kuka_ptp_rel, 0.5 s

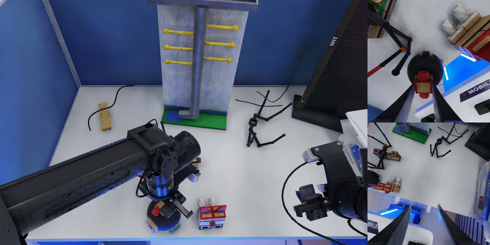R joints 1 46 57 -64 -6 -9, 219 -276 215, 56 14 -82, 23 -97 0, 49. L joints -49 112 93 -71 -2 -2, 251 39 97, 0 0 -100, -73 -69 0, 30. Camera -2 2 703, 65 -3 -76, -3 -100 1

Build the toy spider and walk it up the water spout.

R: GRIP(49.5)
L: PTP_REL {A1 0.00, A2 0.01, A3 -0.87, A4 0.85, A5 0.01, A6 0.00}
L: GRIP(0.0)
